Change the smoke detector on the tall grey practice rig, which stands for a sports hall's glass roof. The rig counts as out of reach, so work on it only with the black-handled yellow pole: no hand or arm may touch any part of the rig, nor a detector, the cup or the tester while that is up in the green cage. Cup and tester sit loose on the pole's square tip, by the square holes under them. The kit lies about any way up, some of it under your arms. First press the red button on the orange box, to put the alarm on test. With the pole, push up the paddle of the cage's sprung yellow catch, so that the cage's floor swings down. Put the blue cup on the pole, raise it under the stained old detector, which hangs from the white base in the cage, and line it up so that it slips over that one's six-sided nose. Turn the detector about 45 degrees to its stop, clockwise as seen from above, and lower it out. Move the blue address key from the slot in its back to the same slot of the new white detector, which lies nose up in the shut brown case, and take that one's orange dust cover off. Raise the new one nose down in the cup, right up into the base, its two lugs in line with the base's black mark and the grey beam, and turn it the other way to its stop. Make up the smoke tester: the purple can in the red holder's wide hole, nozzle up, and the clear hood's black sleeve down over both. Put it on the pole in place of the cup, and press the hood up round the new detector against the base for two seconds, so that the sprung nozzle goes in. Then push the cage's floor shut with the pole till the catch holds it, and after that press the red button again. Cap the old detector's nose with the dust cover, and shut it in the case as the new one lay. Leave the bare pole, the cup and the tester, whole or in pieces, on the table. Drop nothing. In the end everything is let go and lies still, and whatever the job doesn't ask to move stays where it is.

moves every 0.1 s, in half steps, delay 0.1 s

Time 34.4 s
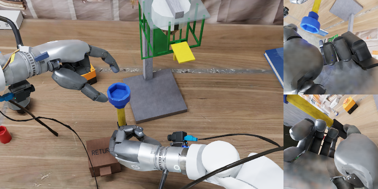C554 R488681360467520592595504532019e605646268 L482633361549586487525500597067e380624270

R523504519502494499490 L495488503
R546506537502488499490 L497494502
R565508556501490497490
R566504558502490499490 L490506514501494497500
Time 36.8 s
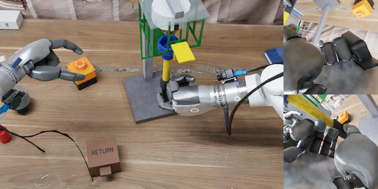C554 R516673390446519582584504554019e608630289 L462647385567573512483499599067e387638261

R501476502 L493504511501496497500
R501482502 L495502508
R501488502 L494502509501496497500
R504494502e508478509 L493504511501494497500
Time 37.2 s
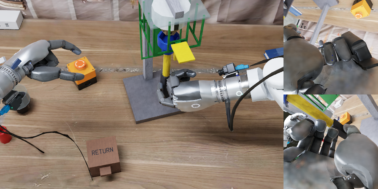C554 R516669390446519582584504555019e609626290 L461648387568572514481499598067e388639261

R504496502e508476509 L491506512501494497500
R503500501 L491506512499496498500
R503502501 L493504511499496498500
L497500507
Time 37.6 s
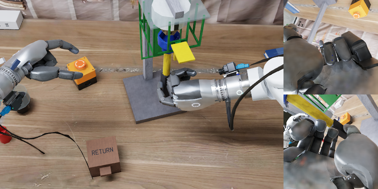C554 R517668390446519582584504555019e610624291 L460650389569571516478500597067e389640261

hold
hold
hold
hold
R504490502497490499490
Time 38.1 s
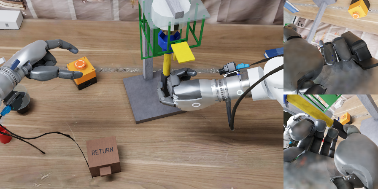C554 R517668390446519582584503555019e610623291 L460650389569571516477500597067e389641261

R504480502496482498490
R504472510500490500490
R500470507
R498474501e510468508
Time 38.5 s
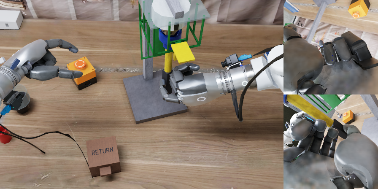C554 R518665390440521577579504561019e609621294 L460650389569571517477500597067e389641261

R500472500e512462509
R502484499501512497490
R499496498501526497490
R496498490500528500490
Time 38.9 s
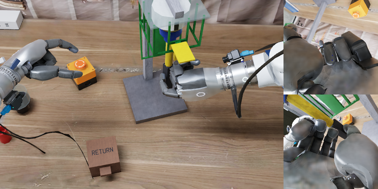C554 R518661391446521581583503555019e612617293 L460650390569571517477500597067e389641261

R495498489500528500490
R496498490500530500490
R494498490500530500490
R494498490500530500490
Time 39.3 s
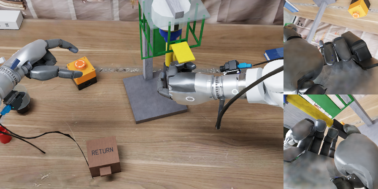C554 R518661391466521592594503534019e617615286 L460650390569571517477500597067e389641261

R494498490500530500490
R492498491500528500490
R492498491500528500490
R492498491500530500490
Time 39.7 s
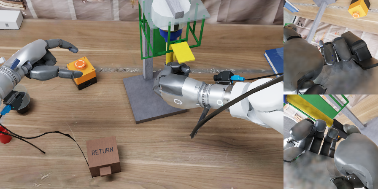C554 R518661391488521597599503512019e618616283 L460650390569571517477500597067e389641261

R490496492500530500490
R489496493500528500490
R489496493501528502490
R489496493501528502490
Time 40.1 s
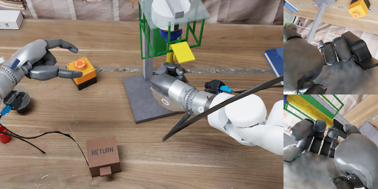C554 R518662390511521597599502488019e615620285 L460650390569571517477500597067e389641261

R487498494500528500490
R486496497500530500490
R486494497501530502490
R486504497501516502490
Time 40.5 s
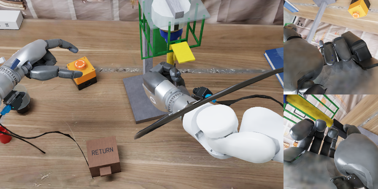C554 R518662390534521592594502465019e609626290 L460650390569571517477500597067e389641261

R489514497
R499512498
R499510498
R497510499
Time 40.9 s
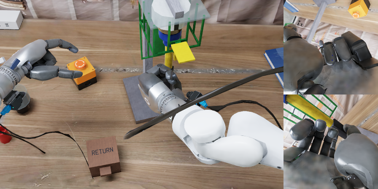C554 R517663390538521590592502461019e606630292 L460650390569571517477500597067e389641261

R497514499
R497514499
R497514499
R497512499
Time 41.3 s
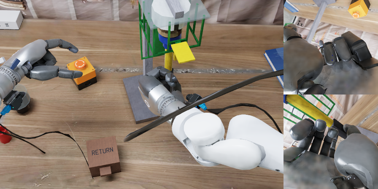C554 R517666390538521590592502461019e606630291 L460650390569571517477500597067e389641261

R497506499
hold
hold
hold
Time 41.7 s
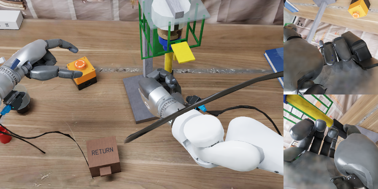C554 R517667390538521590592502461019e605631291 L460650390569571517477500597067e389640261

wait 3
R500520500 L518476506498496508464
R500538500 L535454511495492515464
R501544497 L544444506499496514489
R500548496 L547446504498496515500
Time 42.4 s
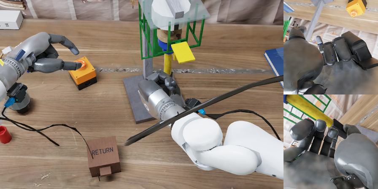C554 R517671390537520591592503461019e605633290 L462645392563575518472501596031e388638267

R499550498 L549448507494492518500
R502546496 L546446507499496514500
R501552494 L529472498500502507500
R500558500 L513496494
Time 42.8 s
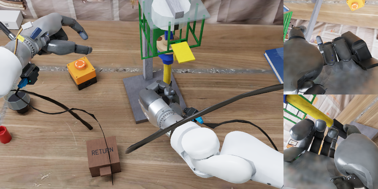C554 R517679390537520591592503461019e604636288 L469636394555581519467500594031e387632280

R500552496 L504502495
R501534494 L504502495
R473516486500496500490 L502502496
R446516477500494500490 L502502496
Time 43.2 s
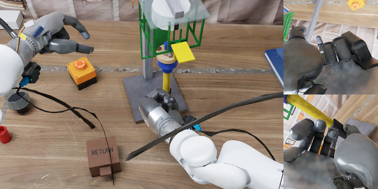C554 R516687389537520591592503462019e601639287 L470635394554582519467500594031e387632281

R444516474498494501490 L503500498
R442516482498494501490
R437516489500494500490
R443514491
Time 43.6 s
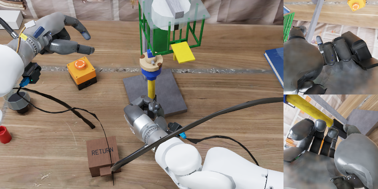C554 R505689386533521592594503466019e596642288 L470636393554582518468500595031e387632281

R458512497500496500490
R471510506
R470510509499496498490
R470506512
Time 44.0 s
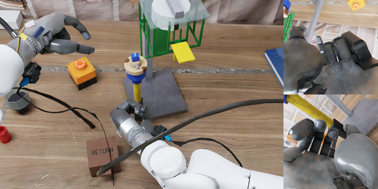C554 R496692386530521593595503468019e590645291 L470635393554582518468500595031e387631281

R471504513500496500490
R470506512
R471506511
R470504512500496500490
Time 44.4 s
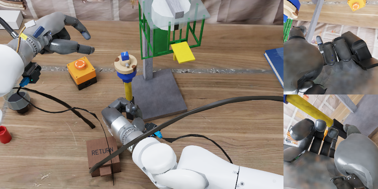C554 R490693388528521594595503470019e585646293 L470635393554582518468500595031e387631281

R470504512
R471504513
R470506512500496500490
R470506512
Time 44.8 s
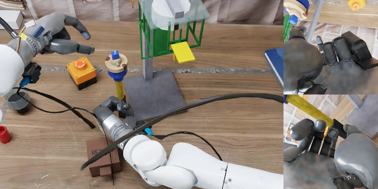C554 R484694390526521594596503472019e580647295 L470635393554582518468500595031e387631281

R475504513
R476502510500498500490
R479502508
R490500506
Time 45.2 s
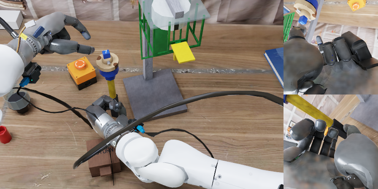C554 R479695392525522594597503474019e576647297 L470635393554582518468500595031e387631281

R490500504
R489502505501498502490
R486502504
R487504506
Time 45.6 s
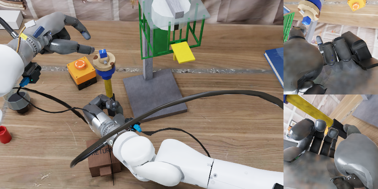C554 R477695393524521595597504475019e574647298 L470635393554582518468500595031e387631281

R489502505
R495500503
hold
hold
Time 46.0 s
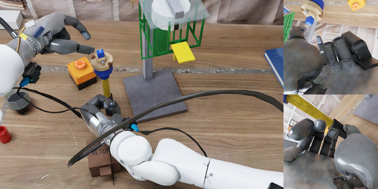C554 R475696393524522595597504475019e572648298 L470635393554582518468500595031e387631281

hold
L506510501
L513518502501502497500
L517522504501504497500
L513526506
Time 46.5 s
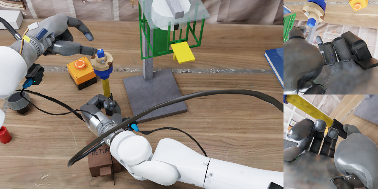C554 R475696394524521595597504475019e572648298 L472637393555581518469500595031e388632281

L510526505
L512518504
L510514505
L503508505
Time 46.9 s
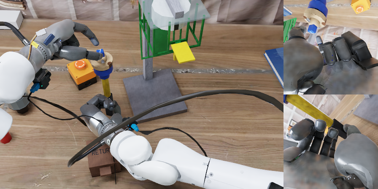C554 R475696394524521595597504475019e572647298 L475641394555581517470501595031e389634282

L503508505
L505510504
L508512505
L506512506
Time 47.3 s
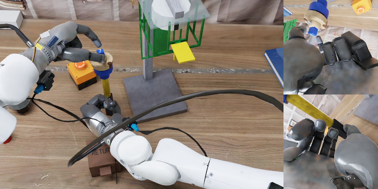C554 R475696394524521595597504475019e572647298 L476643394555581517470501595031e390635282

L502506503
hold
L498500504
hold
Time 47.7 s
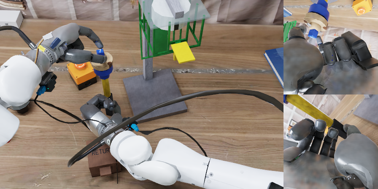C554 R475696394524521595597504475019e572647298 L477644394555581517470501595031e390636282

L498500504
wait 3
L498498501
L498496504502498499500
L499496503502498499467
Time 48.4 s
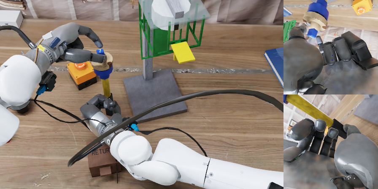C554 R475696394524521595597504475019e572647298 L476644395556581518469500595031e390636282

L500500500500498500467
L499502498498500501492
L501500497500500500492
L502500499500500500492
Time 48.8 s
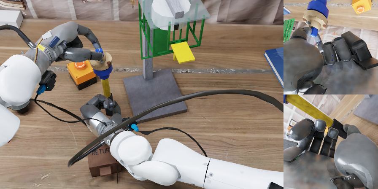C554 R475696393524521595597504475019e572647298 L476644396555581519468500595011e391636283

L502482499
L502464499
L500462500
L498474501
L500482500
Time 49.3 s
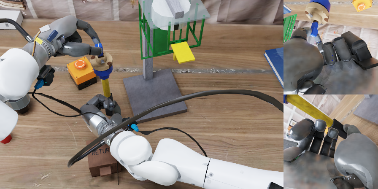C554 R475696393524521595597504475019e572647298 L476639395556581519468500595011e390634285

L500480500
L500482500
L500488500
L472502501
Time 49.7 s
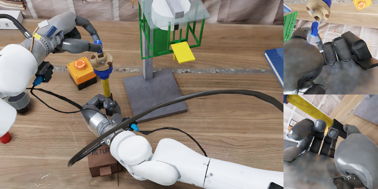C554 R475696393524521595597504475019e572647298 L476637395556581519468500595011e390633285

L443510502
L427518507
L443538507
L460560504
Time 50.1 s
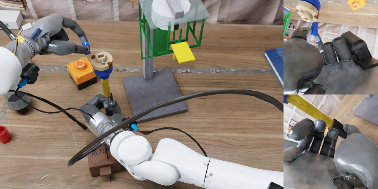C554 R475696393524521595597504475019e572647298 L468638395556581518469500595011e387633279

L465574500
L477548500
L480546503
L480556503
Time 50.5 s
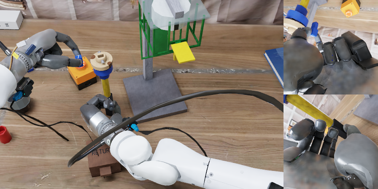C554 R475696393524521595597504475019e572647298 L462650396556581519469500595011e387635272

L475578501
L483554499
L483552499
L482558502
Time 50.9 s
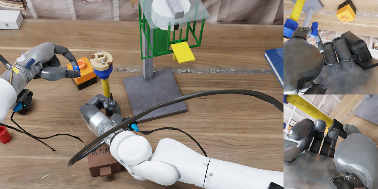C554 R475696393524521595597504475019e572647298 L459660396556581518468500595011e387637269

L478580499
L486554499
L485552498
L482560502
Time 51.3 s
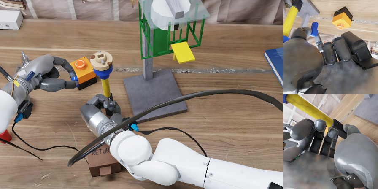C554 R475696393524521595597504475019e572647298 L456671396556581519469499595011e389639266

L477580498e505508497
L485554498497500502492e502502499
L489536497
L491526501
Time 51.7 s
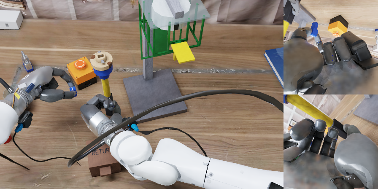C554 R475696393524521595597504475019e572647298 L453682396555581518468500595011e389641266

L489530502
L489532502
L492530502
L492530502
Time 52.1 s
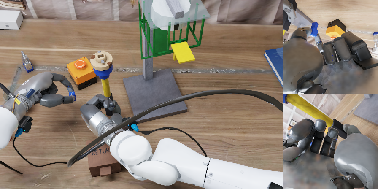C554 R475696393524521595597504475019e572647298 L451688396555582518469500595011e390642266

L489530502
L489532502
L489532502
L491530501
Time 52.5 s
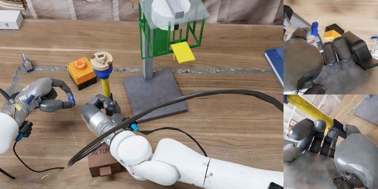C554 R475696393524521595597504475019e572647298 L449694396555582518469500595011e392643266

L489530502
L489530502
L490532504
L490532504
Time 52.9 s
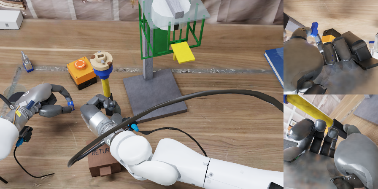C554 R475696393524521595597504475019e572647298 L448699396555582518469500595011e393645267

L492528502
L494524501
L494520501
L497510502
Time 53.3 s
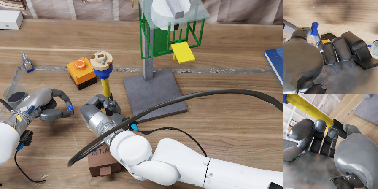C554 R475696393524521595597504475019e572647298 L446705396555582518469500595011e395646268

L497508502
L499510503
L498516501
L500516500
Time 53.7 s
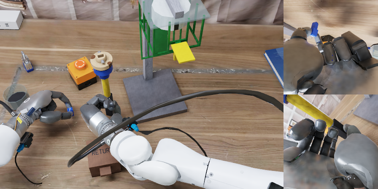C554 R475696394524521595597504475019e572647298 L446708396555582518469500595011e395647268

L499510503
L499504503
hold
hold
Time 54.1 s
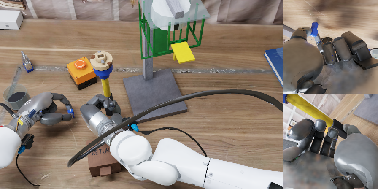C554 R475696394524521595597504475019e572647298 L446710396555582518469500595011e396648269

hold
L500504500503500501492
L500512500506500501492
L501518497506500501492
L501518497504500500492
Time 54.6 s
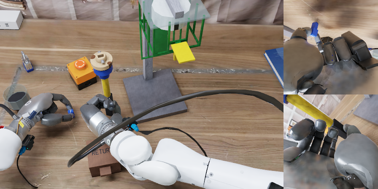C554 R475696394524521595597504475019e572647298 L446711397554581520469497595011e397648269

L499510498
L497504499500500500525
L498500501500500500525
L500500500500500500515
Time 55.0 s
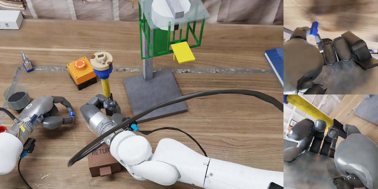C554 R475696394524521595597504475019e572647298 L446713396555581521469496595022e398649269

hold
hold
hold
L491488496
L482476494
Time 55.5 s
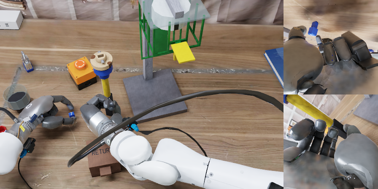C554 R475696394524521595597504475019e572647298 L446712396555581521469496595030e397649269

L477468493
L479468492
L486478492
L492486495
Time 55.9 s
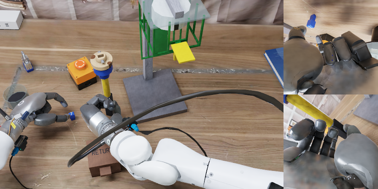C554 R475696394524521595597504475019e572647298 L442707395555581522469496595030e394646267

L507480496493504485500
L515466498487506471500
L512460504487506468540
L512458509487506468540
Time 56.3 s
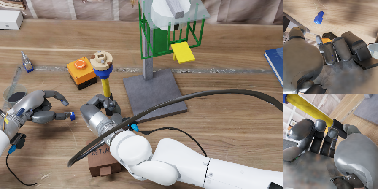C554 R475696394524521595597504475019e572647298 L444702394566574515472506596041e394645267

L513460506486508466520
L515458505488508465505
L516460507491506466500
L516460507492508465500
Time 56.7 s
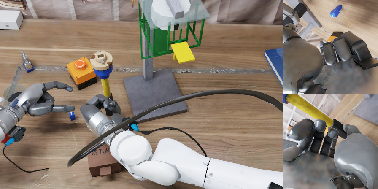C554 R475696394524521595597504475019e572647298 L448693394584555504481522596071e396647272

L518458506495508465500
L516458507495508465500
L519456505499510463500
L519456505501508464500
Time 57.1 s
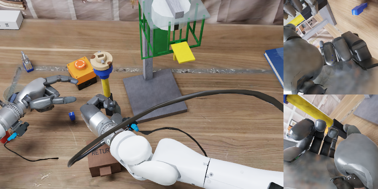C554 R475696394524521595597504475019e572647298 L452684395595531496495529595071e402650277

L522458505504508465500
L524456504507508465500
L523450507511506465500
L525448506513506464500
